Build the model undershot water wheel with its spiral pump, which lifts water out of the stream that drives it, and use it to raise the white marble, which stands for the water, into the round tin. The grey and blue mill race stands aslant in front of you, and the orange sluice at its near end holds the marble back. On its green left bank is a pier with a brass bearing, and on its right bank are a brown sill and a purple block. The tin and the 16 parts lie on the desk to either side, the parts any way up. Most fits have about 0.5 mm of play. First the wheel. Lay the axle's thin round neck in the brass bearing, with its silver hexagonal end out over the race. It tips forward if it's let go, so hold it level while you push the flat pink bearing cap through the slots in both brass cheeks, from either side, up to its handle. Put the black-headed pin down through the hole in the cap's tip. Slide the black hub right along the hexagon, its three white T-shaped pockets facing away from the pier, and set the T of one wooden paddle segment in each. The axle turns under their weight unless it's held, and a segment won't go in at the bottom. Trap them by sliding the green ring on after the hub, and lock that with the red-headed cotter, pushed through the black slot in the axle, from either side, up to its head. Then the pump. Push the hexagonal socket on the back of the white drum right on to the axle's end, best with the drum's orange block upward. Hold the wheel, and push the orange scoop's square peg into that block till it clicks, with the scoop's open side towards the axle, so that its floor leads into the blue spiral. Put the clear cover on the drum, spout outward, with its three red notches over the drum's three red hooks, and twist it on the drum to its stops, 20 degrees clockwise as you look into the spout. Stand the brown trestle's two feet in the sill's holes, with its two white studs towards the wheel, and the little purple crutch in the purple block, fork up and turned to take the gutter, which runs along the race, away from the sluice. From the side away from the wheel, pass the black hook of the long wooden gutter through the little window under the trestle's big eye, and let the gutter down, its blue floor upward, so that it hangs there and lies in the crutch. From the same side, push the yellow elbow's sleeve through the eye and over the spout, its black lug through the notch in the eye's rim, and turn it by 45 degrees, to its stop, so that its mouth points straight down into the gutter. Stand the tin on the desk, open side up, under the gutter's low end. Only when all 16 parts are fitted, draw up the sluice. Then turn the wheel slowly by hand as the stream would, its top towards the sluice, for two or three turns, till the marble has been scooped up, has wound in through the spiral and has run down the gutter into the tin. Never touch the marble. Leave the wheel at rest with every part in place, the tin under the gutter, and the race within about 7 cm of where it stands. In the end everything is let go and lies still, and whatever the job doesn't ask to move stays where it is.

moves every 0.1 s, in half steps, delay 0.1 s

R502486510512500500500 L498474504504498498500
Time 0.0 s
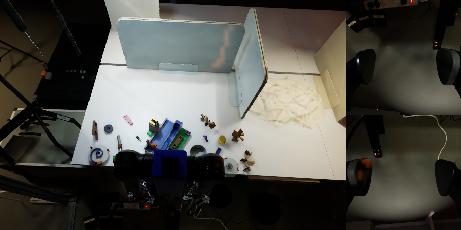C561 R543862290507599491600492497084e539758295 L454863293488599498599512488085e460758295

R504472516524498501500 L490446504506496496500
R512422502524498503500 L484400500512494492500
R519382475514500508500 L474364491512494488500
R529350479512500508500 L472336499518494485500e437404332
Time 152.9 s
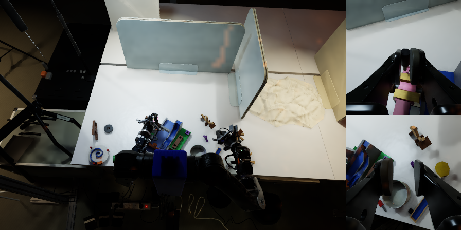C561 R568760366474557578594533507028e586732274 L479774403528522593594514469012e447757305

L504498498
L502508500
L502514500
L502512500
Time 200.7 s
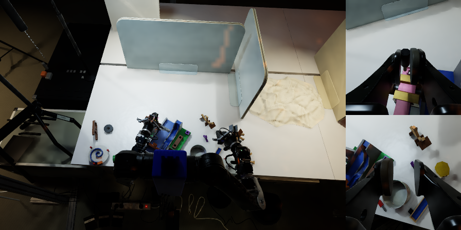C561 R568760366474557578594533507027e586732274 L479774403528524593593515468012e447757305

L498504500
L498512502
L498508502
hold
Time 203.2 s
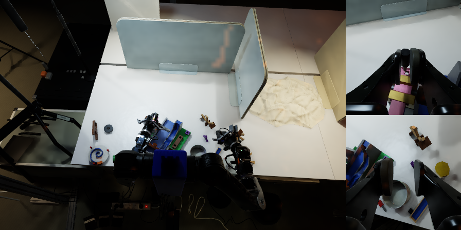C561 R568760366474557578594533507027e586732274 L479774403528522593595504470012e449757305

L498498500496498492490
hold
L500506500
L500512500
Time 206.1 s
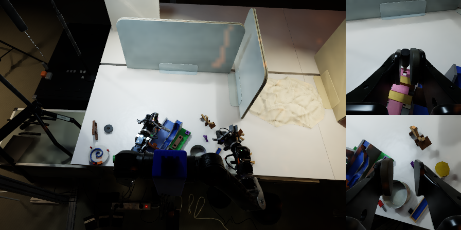C561 R568760366474557578594533507027e586732274 L479773403529523593596499470012e448757305

L500514500
L500510500
L500504500
hold
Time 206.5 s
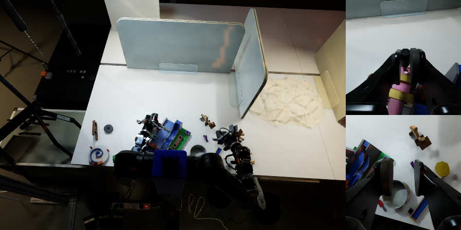C561 R568760366474557578594533507027e586732274 L479775403529523593596499471012e448757305

hold
L502506500
L504512500
L504516500
L504516500
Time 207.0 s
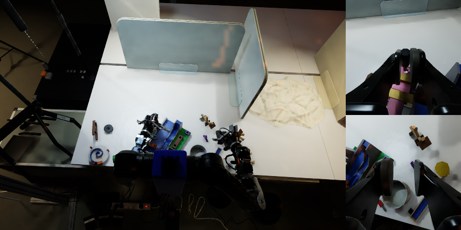C561 R568760366474557578594533507027e586732274 L479776403528523593596499471012e448757305

L502512500
L502510500
L502510498
L502510498
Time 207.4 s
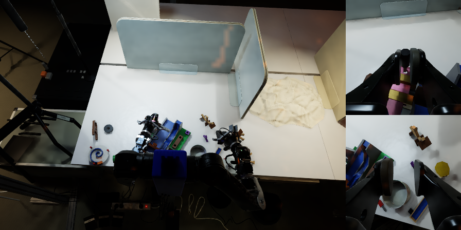C561 R568760366474557578594533507027e586732274 L479776404528521594596499471012e449757305

L502510498
L502510498
L502510498
L502510498
L502510498
L502510496
L500510496
L500510496
L500510496
L498498498
L496488498
L496476500
L496464502
L498474502
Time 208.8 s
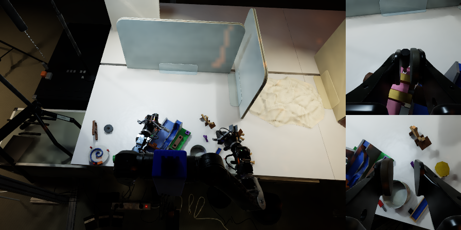C561 R568760366474557578594533507027e586732274 L480775403529524593596499471012e449757305

L494484502
L494498500
L496506498
L496502498
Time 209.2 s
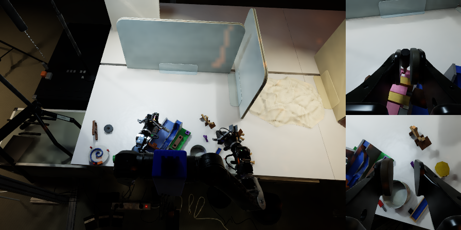C561 R568760366474557578594533507027e586732274 L480774403529524593596499470012e449757305

hold
L496494500
L496494500
L496494500
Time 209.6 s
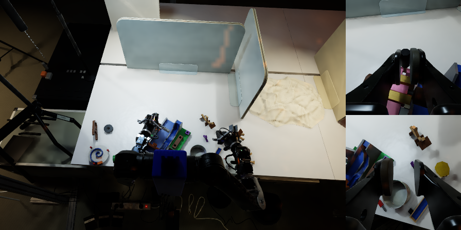C561 R568760366474557578594533507027e586732274 L480775403529524593596499471012e449757305

L498494500
hold
L496490498
L492482498504500500490
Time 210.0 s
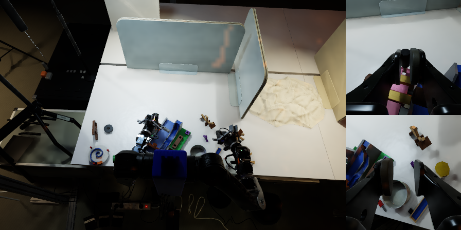C561 R568760366474557578594533507027e586732274 L480774403529523593596498471012e448757305

L492488498
L494498500
L498508500
L500514500
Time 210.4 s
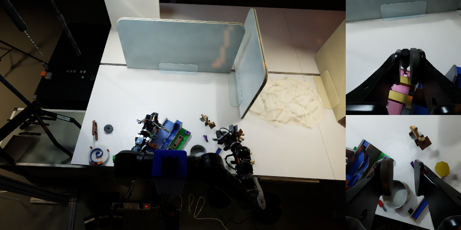C561 R568760366474557578594533507027e586732274 L479773403529521593596499471012e448757305

L502510500
L502506500
hold
hold
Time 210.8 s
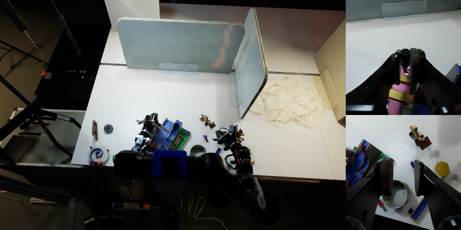C561 R568760366474557578594533507027e586732274 L479774403528522593596499471012e448757305

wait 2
L500496500
L500492500
L500494500
hold
L502506500
L502512500
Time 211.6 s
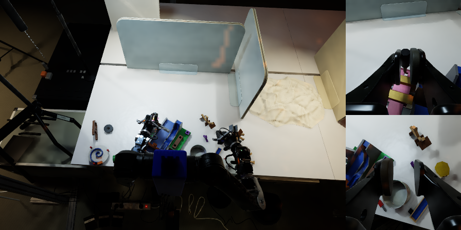C561 R568760366474557578594533507027e586732274 L479774403529521593596499471012e448757305

L502508500
L502504500
hold
hold
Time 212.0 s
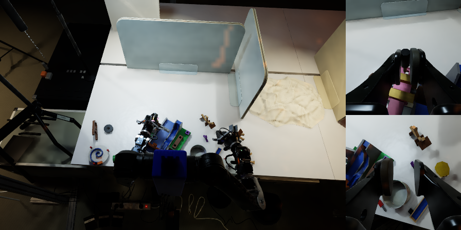C561 R568760366474557578594533507027e586732274 L479775403528522593596499471012e448757305

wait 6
L502506500
L502512500504502500490
L502516500
L500518500
L500508500
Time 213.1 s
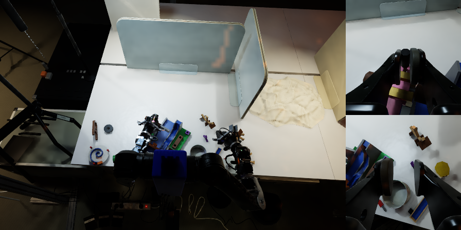C561 R568760366474557578594533507027e586732274 L479777403529520593595500470012e448757305

hold
hold
hold
L502500506
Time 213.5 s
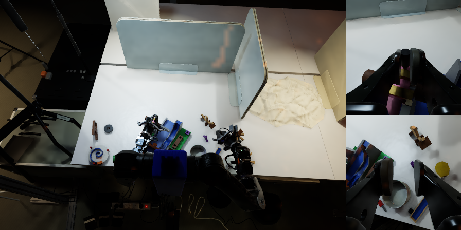C561 R568760366474557578594533507027e586732274 L479778403529520593595500470012e449757305

L504504508
L504508508
L502510506
L502512502498500500490
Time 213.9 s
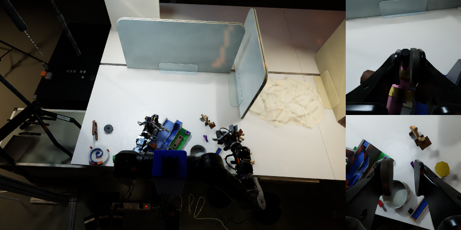C561 R568760366474557578594533507027e586732274 L479780403529520593596500470012e449757306

L502512502
L502506502
L502504502
L502504502
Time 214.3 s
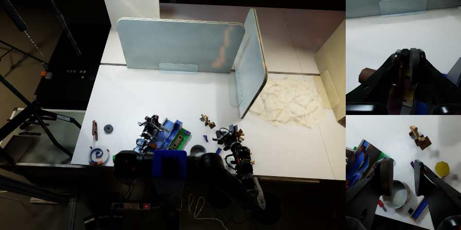C561 R568760366474557578594533507027e586732274 L479781403529520594596500470012e449757306

L502504502
L502504502
L502504502
L502504502
L502504502
L502504502
L502504502
L502504502
L502504502
L502504502
L500502502
L498500500500500500490
L498500500500500500514
L498500500500500500510
L498500500500500500507
hold
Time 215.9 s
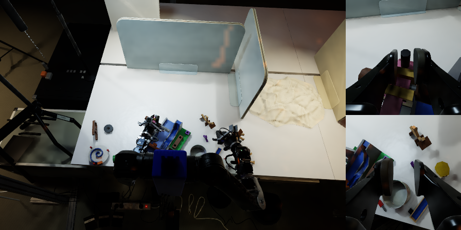C561 R568760366474557578594533507027e586732274 L480781403529520594595500470022e449757305

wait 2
L491494478
L485490458
L458496429494490500540
L433504414488482498540
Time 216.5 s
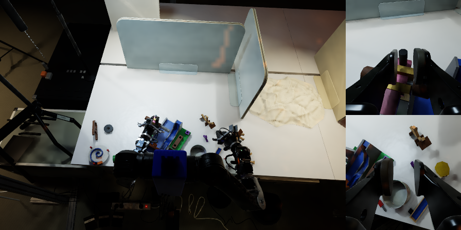C561 R568760366474557578594533507027e586732274 L477778398528520594596499472034e447757299

L413514413482474499538
L401524417478470499519
L390536445474466497507
L385548468472462497500
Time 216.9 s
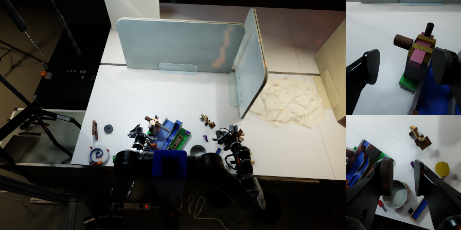C561 R568760366474557578594533507027e586732274 L462781385513529595599494488072e444755287

L384550494474460499500
L388554507476460499500
L389556519476460497500
L391550529478460497500
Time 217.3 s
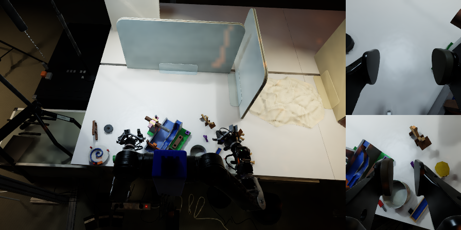C561 R568760366474557578594533507027e586732274 L441792383489547588598492516072e443754287

L391548533478460497500
L391548533478460497500
L391546533478460497500
L391544535478460497500
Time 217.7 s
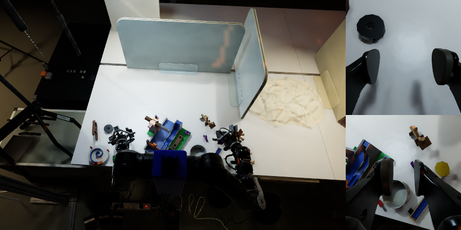C561 R568760366474557578594533507027e586732274 L418805388467563570589496546072e442755301

L409534533484466496500
L425524528488472498500
L459510519494484498500
L482498511500494500500
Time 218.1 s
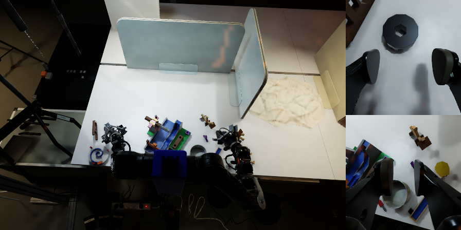C561 R568760366474557578594533507027e586732274 L405812392457571556579500561072e440754314

L494494504
L494496500
L494498498
L496498498
L496498498
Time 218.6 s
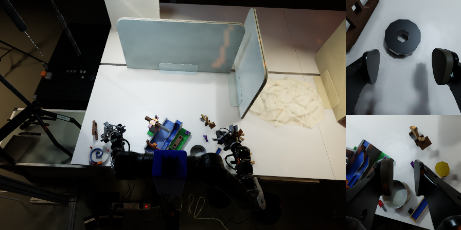C561 R568760366474557578594533507027e586732274 L404811393457570556579499561072e440753317

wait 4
L490514512500502502500
L483528523500506502500
L481530525
L483520527
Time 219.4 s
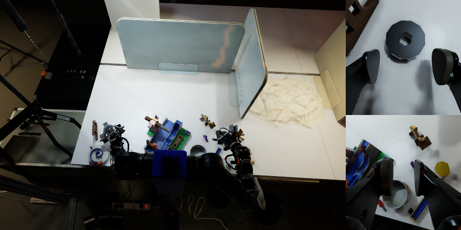C561 R568760366474557578594533507027e586732274 L402815394457570557580500560072e439752321

L487514526
L491512522
L496506516500502502472
L498498512500502502472
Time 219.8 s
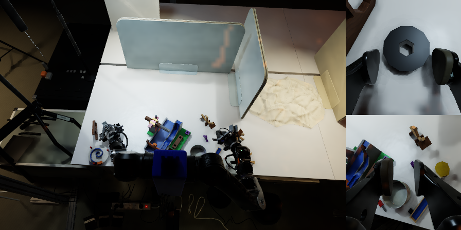C561 R568760366474557578594533507027e586732274 L399818397457570558580500560067e439748331

L500498506500502500484
L502498504498502500487
L500500502498502500487
L502500502498502500487
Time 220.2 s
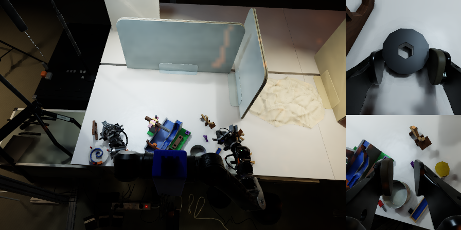C561 R568760366474557578594533507027e586732274 L399818398457570558580500560058e438746333

hold
hold
hold
hold
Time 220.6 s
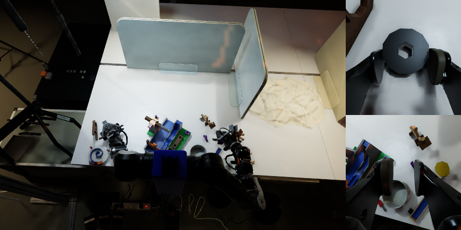C561 R568760366474557578594533507027e586732274 L399818399458570558581500559058e438747332

L502478498
L506456498
L532438491504508490490
L555438476501512478490
L577438472499518472490
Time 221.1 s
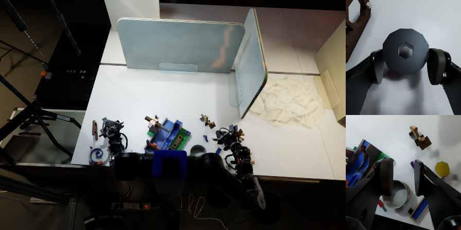C561 R568760366474557578594533507027e586732274 L406807399466573559583494555058e438751321

L589440469499520468490
L595440471499522466490
L593440471499522466490
L593438473501520468490
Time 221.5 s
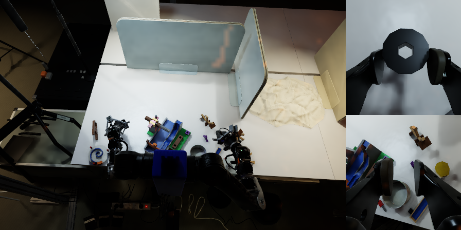C561 R568760366474557578594533507027e586732274 L425795394494579561587473542058e437753310

L593438475501520468490
L597438475499520466490
L597440477499520466490
L599438479501520464490
